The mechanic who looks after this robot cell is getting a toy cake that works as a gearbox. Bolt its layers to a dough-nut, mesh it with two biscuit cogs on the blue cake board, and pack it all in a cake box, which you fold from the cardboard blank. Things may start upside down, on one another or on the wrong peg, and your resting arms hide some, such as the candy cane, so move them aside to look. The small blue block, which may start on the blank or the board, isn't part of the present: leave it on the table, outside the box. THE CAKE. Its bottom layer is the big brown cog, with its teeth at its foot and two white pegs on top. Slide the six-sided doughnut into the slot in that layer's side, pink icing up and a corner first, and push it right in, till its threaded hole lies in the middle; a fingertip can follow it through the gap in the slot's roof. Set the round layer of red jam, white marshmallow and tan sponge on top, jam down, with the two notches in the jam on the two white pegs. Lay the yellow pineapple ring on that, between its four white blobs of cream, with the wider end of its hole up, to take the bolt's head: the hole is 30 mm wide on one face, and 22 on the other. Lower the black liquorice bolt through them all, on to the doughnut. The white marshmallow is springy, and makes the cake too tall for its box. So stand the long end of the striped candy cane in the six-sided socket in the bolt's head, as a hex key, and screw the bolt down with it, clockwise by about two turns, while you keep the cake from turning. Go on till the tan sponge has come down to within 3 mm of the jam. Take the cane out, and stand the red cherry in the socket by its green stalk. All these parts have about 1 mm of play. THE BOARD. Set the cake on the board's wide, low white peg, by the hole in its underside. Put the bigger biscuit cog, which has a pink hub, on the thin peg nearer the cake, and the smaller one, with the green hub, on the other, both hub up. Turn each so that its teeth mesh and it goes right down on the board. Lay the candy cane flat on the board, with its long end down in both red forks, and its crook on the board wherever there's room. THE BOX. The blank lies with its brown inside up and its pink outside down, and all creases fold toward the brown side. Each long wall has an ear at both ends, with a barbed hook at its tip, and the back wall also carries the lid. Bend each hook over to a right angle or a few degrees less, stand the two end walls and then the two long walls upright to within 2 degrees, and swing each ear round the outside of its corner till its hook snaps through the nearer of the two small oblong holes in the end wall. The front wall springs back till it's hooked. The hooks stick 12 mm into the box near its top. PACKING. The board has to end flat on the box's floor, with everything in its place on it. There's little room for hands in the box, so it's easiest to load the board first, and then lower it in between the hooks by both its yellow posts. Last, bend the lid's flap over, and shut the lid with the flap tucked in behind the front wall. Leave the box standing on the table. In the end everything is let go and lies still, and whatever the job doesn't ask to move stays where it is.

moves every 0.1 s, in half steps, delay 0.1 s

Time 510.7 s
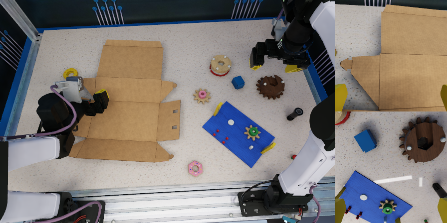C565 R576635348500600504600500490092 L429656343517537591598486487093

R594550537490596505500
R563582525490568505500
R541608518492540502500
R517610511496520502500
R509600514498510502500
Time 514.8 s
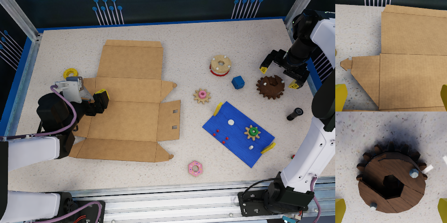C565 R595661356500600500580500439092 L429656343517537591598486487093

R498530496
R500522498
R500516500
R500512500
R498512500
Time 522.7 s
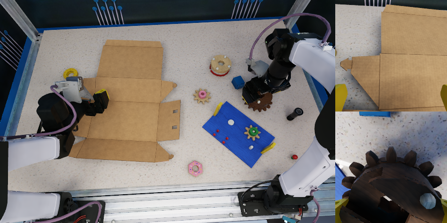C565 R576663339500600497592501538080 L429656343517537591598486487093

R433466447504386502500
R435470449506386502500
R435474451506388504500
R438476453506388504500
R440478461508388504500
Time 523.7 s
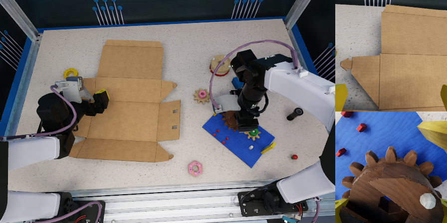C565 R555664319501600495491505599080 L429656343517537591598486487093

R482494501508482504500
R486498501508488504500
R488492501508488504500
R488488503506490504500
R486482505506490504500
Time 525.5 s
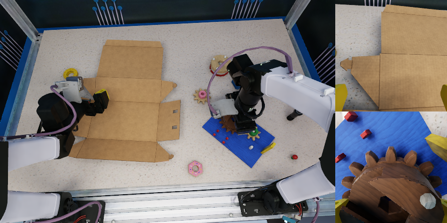C565 R554666319501600496485504599080 L429656343517537591598486487093

R494480502504494502500
R496482502
R498484502
R498484502
R498484502
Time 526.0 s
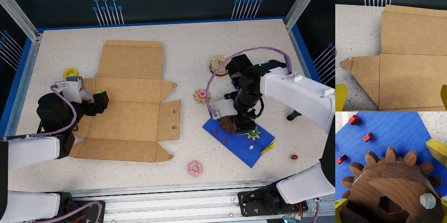C565 R553666319500600497482503598080 L429656343517537591598486487093

R498484502
R498484502
R498484502
R498486502
R500490498
R500496496
R500500496
hold
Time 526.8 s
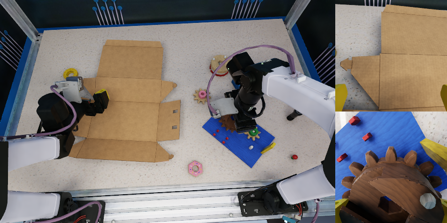C565 R553664320500600499481501598080 L429656343517537591598486487093

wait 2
R500508498
R502516498
R502524498
R502530498
R502530498
R502528498
R502526498
R502524498
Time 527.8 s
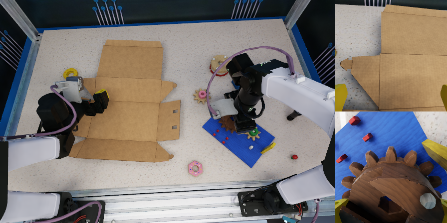C565 R553665319500600499481501598080 L429656343517537591598486487093

R502520498
R500516500
R500516500
R502516500
R502516498
R502516498
R502516498
R502516498
R502516498
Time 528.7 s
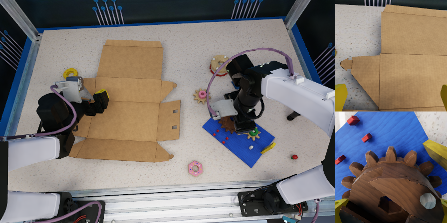C565 R553666319500600499481500598080 L429656343517537591598486487093

R502516498
R500512500
R500510500
R500506500
R502506500
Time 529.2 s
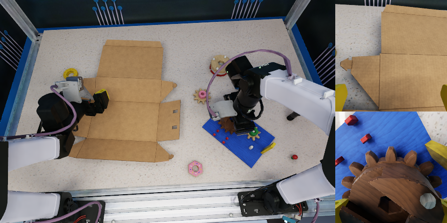C565 R553667319500600499481501598080 L429656343517537591598486487093

R502506498
R502506498
R502506498
R502504498
R502504498
R502504498
R502504498
R502510498
R502516498
R500514500
R500514502
R498514504
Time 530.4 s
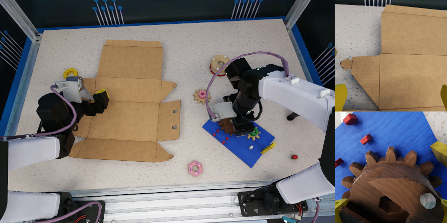C565 R553669319500600498481502598080 L429656343517537591598486487093

R500512502
R500508502
R500504500
R500504500
R500504500
R500504500
R500504500
R500504500
R500504500
R502504500500502500514
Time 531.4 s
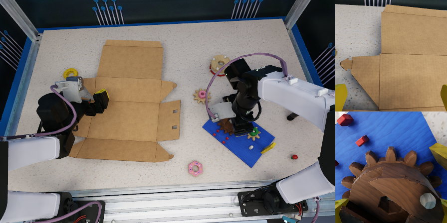C565 R553670319500600499481501598080 L429656343517537591598486487093

R500504500500502500514
R500504500500500500510
hold
hold
hold
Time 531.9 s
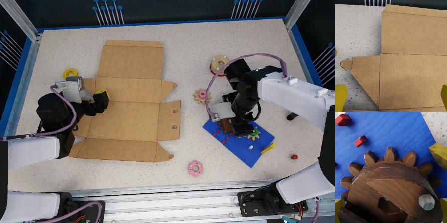C565 R553670319500600499481501598092 L429656343517537591598486487093

R502502498
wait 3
R502474498
R502444498
R489412483502506504500
R479384471506510506500
R452392428513526515500
R429412395517542523500
R415444368516556531500
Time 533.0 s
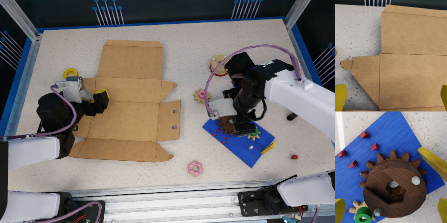C565 R548658315496600505484494599092 L429656343517537591598486487093

R415470358510566536500
R413490368498572544500
R406498381493576554500
R407512401491576557500
R403520413489572561500
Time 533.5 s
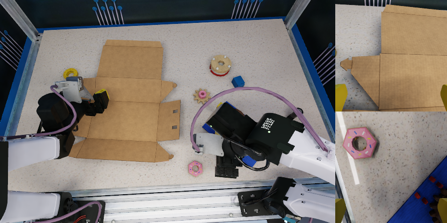C565 R532656285480597511511491599092 L429656343517537591598486487093

R426528456494558548500
R446532495498546536500
R457518524505534528500
R461510528509524524500
R467506526511516519500
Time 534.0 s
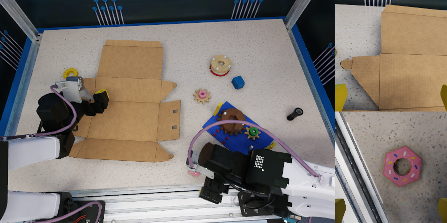C565 R525667273468594509533502594092 L429656343517537591598486487093

R471506525511512515500
R475500523509510514500
R477490523509510514500
R479484521511508513500
R481484519509508512500
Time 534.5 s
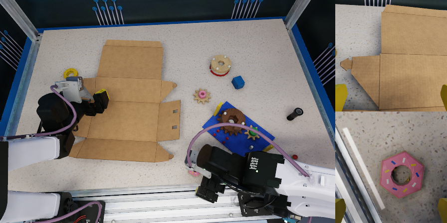C565 R523670274466593511536503593092 L429656343517537591598486487093

R483484519509508512500
R483484519508508510500
R485484517508508510500
R485484517508508510500
R485484519508508510500
R485484519508508510500
R485484519508508510500
R485484519508506510500
R485484519508508510500
R485484519508506510500
R485484517508506510500
R485484517508506510500
R485484517508506510500
R485484517508506510500
R485484517508506510500
R487486517508506510500
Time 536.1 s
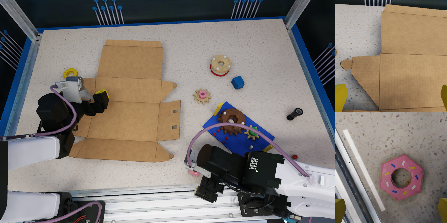C565 R523670274464593512537502593092 L429656343517537591598486487093

R489486513506506508500
R492488508504504506500
R494492506502502504500
R494492506
R494492504
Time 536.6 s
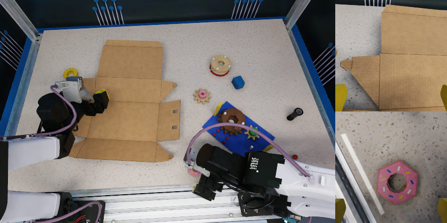C565 R522669275463592514538501592092 L429656343517537591598486487093

R494492504502502504494
R494492504502502504494
R494492504502502504488
R496492504502502504489
R496492504502502504493
R496492504
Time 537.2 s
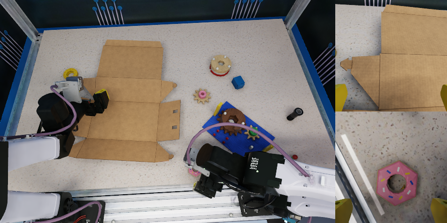C565 R521669275463592514539501592078 L429656343517537591598486487093

R496492504
R496494504
R496494502
R496496502
R498496502
R498496502
R498496502
R498496502
R498496502
R498496502
R498496502
R498496502
R498496502
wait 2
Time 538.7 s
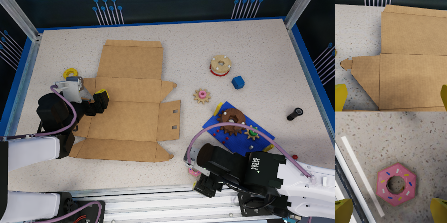C565 R521668276462591515539501592077 L429656343517537591598486487093

R498508504500508500500
R498516506500516500500
R498520508500520500500
R504524504500516498500
R506528500498508496500
R506530496
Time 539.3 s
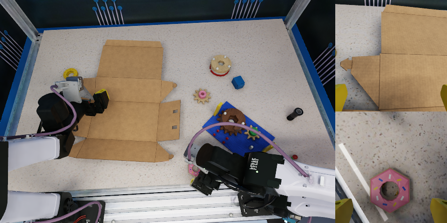C565 R520669278461590520547501588077 L429656343517537591598486487093

R504532494
R506534494
R504528494
R504520494
R504516496
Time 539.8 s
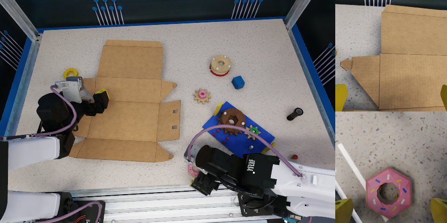C565 R521672278461590520548501588077 L429656343517537591598486487093

R506516494
R508516494498500494500
R508516494498500494500
R508516494498498494500
R508518494498498494500
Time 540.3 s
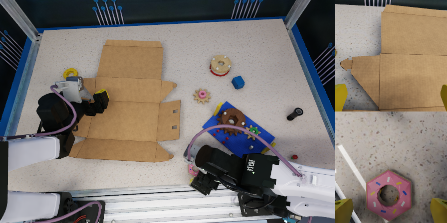C565 R520672278461590520548501587077 L429656343517537591598486487093

R508516494498498494500
R508518492498498494500
R510518492498498492500
R510518492498498492500
R510518492498498492500
R510516492498498494500
R510516492498498494500
R508514494498498494500
R506512494
R506512494
R506510494
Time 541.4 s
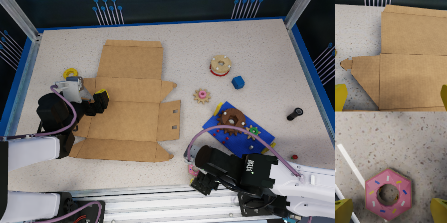C565 R520673278462590520548501587077 L429656343517537591598486487093

R506510494
R506510494
R506510494
R506510494
R506510494
R506510494
R504508496
R502504498
hold
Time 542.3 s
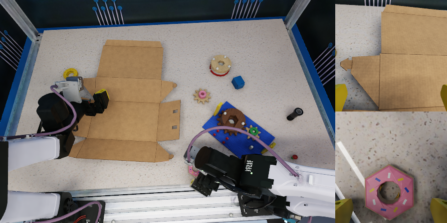C565 R521674277463591519548501588077 L429656343517537591598486487093

hold
R500502500500500500495
R500502500500500500495
R500502500500500500490
R500500500500500500490
R500500500500500500490
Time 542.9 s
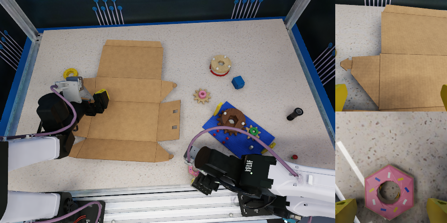C565 R521674277463591519548501588067 L429656343517537591598486487093

R500500500500500500490
R500500500500500500490
R500500500500500500490
R500500500500500500490
R500500500500500500490
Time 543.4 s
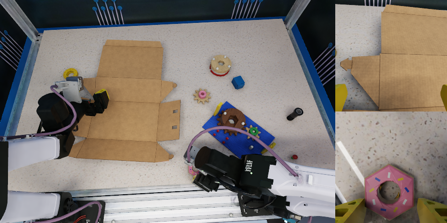C565 R521674277463591519548501588049 L429656343517537591598486487093

R500500500500500500490
R500500500500500500490
R500500500500500500495
R500500500500500500495
R500500500500500500495
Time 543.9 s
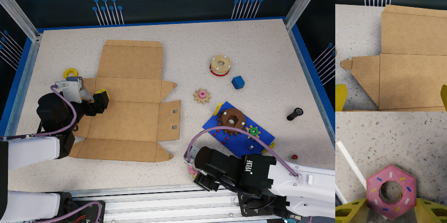C565 R521674277463591519548501588046 L429656343517537591598486487093

R500500500500500500505
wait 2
R504474504
R506446508
R515442515496528498500
R517442523494556496500
R530462533490582493500
R542474538485598489500
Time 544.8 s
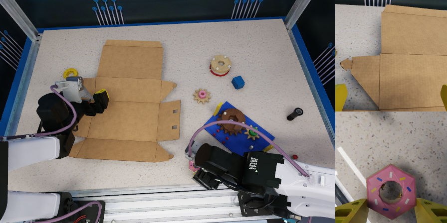C565 R521667279465591523559502581046 L429656343517537591598486487093

R548482542485606487500
R550482544485608487500
R554484547492612490500
R556486547497612490500
R556490545506612492500
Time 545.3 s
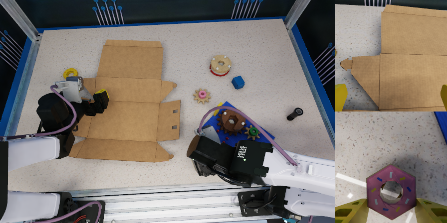C565 R526665286486595530595504532046 L429656343517537591598486487093

R556492547510612492500
R556492547514612493500
R556490545516612493500
R552490539514594491500
R550492536512574491500
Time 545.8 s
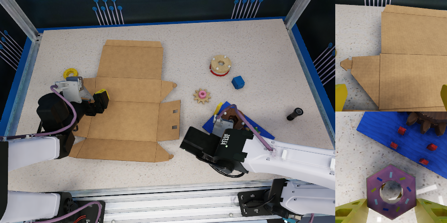C565 R532667294509593534595502469046 L429656343517537591598486487093

R545492528508548492500
R541494522503528490500
R535496518501514490500
R533500516499508490500
R529498513499506490500
